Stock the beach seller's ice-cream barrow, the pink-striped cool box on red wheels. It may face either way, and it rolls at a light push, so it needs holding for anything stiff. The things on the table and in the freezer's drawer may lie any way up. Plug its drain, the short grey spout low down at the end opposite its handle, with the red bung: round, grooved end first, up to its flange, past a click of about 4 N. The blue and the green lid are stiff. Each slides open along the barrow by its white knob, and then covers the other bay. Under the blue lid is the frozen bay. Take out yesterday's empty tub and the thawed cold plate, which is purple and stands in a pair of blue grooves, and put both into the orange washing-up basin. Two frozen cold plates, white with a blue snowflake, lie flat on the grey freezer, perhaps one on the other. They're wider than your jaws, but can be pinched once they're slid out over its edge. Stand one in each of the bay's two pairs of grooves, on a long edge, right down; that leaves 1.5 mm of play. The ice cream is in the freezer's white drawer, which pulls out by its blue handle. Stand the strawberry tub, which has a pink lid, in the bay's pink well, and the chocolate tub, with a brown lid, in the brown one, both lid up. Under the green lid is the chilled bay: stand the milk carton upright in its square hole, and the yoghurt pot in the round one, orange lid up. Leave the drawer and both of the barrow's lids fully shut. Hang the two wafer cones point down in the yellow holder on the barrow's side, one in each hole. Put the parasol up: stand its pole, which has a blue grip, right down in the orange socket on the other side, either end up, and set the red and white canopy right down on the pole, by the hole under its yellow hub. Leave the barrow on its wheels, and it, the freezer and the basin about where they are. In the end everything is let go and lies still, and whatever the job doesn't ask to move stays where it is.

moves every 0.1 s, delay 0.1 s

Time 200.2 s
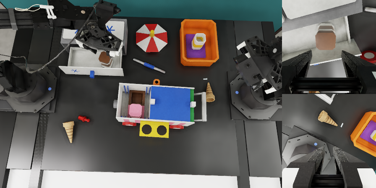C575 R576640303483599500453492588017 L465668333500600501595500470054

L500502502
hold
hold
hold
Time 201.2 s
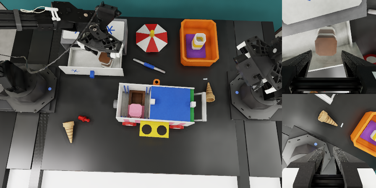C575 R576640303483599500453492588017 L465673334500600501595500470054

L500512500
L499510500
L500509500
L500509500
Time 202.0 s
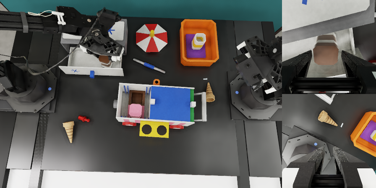C575 R576640303483599500453492588017 L465679334500600501595500470054

L500500500500500499460
L500500500500500499460
L500500499500500500460
L500500500500500500460
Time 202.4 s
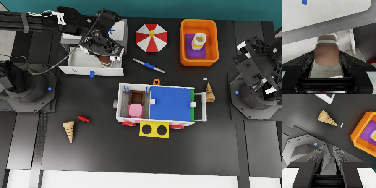C575 R576640303483599500453492588017 L465679334500600500595500470043

L500500500500500500460
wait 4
L500486499
L500472499
L502449497
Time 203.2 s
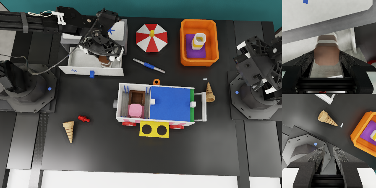C575 R576640303483599500453492588017 L463677334497600499595502470043

L508433496500499497490
L513426490501499497490
L516425484501498497490
L522429475501497497490
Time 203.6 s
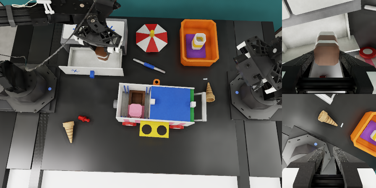C575 R576640303483599500453492588017 L466656332497600499596502472043

L525432470501496497490
L530441462500495498490
L534450457500494499490
L534466458500494499490
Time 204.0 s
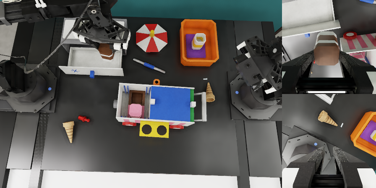C575 R576640303483599500453492588017 L477636318498600500598501480043

L531478461500495499490
L528484464500496499490
L521488474500497499490
L520495475500496498490
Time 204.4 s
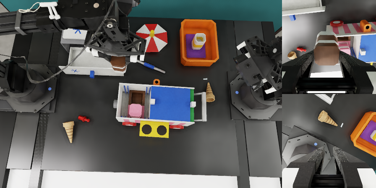C575 R576640303483599500453492588017 L485632308498600500599502485043

L522501471500495498490
L526505467500494498490
L518502475500497498490
L515510480
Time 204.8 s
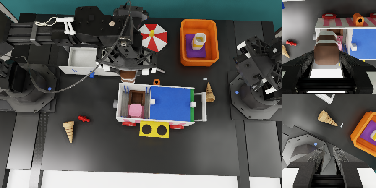C575 R576640303483599500453492588017 L492636299498600500600502491043

L515519483500498498490
L515526482
L508533485
L504535491
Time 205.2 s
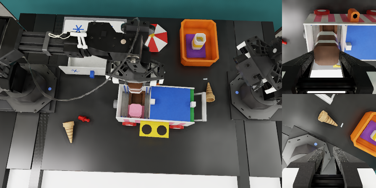C575 R576640303483599500453492588017 L496646294499600500600501492043

L501525496
L501521498
L500520498
L500521498
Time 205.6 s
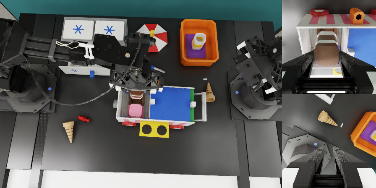C575 R576640303483599500453492588017 L496654294499600500600501492043

L500516498
L500512498
L500509498
L500508498
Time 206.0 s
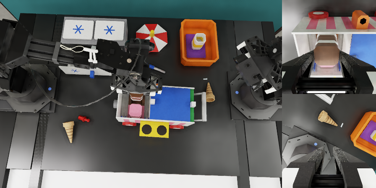C575 R576640303483599500453492588017 L496660294499600500600501492043

L500506498
L500506498
L500506498
L500505498
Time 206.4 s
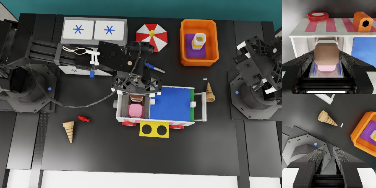C575 R576640303483599500453492588017 L496664294499600500600501492043

L499503498
L500500498
L500498498
L500497498
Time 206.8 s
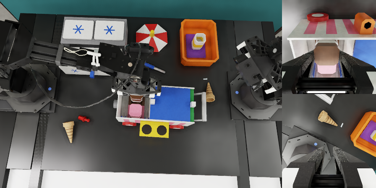C575 R576640303483599500453492588017 L496665294499600500600501492043

L500497498
L500496498
L500497499
L501497499
L501497499
L500497499
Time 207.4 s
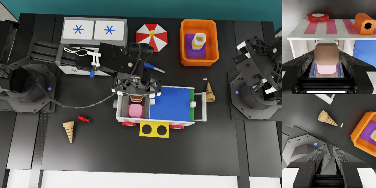C575 R576640303483599500453492588017 L496665294499600500600501493043

L501497499
L501497500
L501497500
L501497500
L501500499
L501504499
L501505499
L500505499
L498505500
L497505500
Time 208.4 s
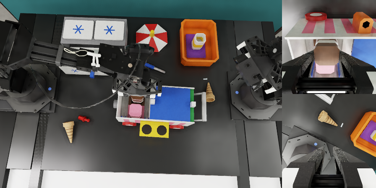C575 R576640303483599500453492588017 L497665293501600500600499492043

L497505500
L497505501
L497505501
L497505501
L498503501
L499502501
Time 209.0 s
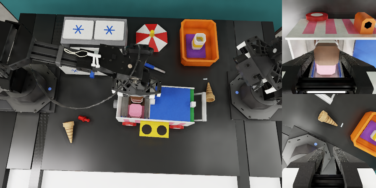C575 R576640303483599500453492588017 L496666293500600500600500492043

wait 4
L500503500
L500506500
L500507500
L500509500
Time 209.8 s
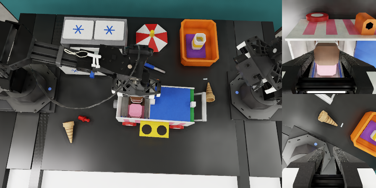C575 R576640303483599500453492588017 L496667293500600500600500492043

L500507500
L500504500
L500502500
hold
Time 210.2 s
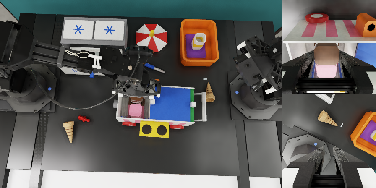C575 R576640303483599500453492588017 L496669293500600500600500492043

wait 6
L500500500500500500514
L500500500500500500507
L500500500500500500505
hold
hold
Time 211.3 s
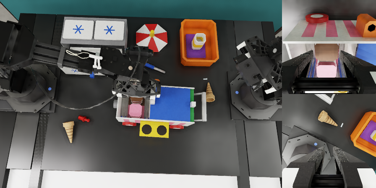C575 R576640303483599500453492588017 L496669294500600500600500492049

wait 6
L502499499
L503497499500500499500
L503483499
L503470500
L501462501504499498500
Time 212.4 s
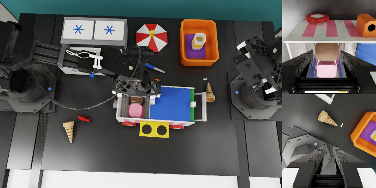C575 R576640303483599500453492588017 L496666294498600501600502493049

L498460501508499497500
L485464505513499496492
L473471508517500497492
L474479508514500498495
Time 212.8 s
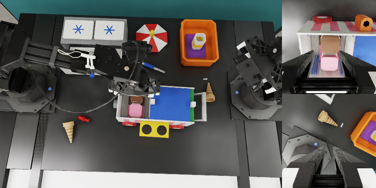C575 R576640303483599500453492588017 L492657295499599514600502494042

L470488510513500498500
L465494513514499498500
L461495514515499498500
L474496509510500498500
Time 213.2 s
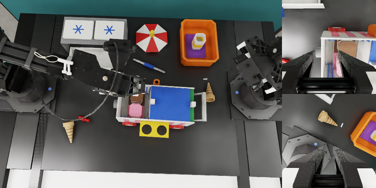C575 R576640303483599500453492588017 L479655299500595532600502495042

L475501509509501498500
L470506513510500498500
L464509516512500499500
L474506511509500499500
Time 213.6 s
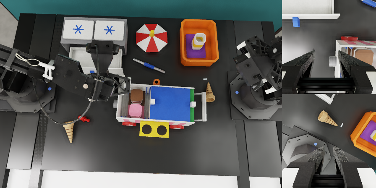C575 R576640303483599500453492588017 L469658303501590543600501495042

L476510511509500499500
L474516513511500499500
L470521515512500499500
L479514511509501499500
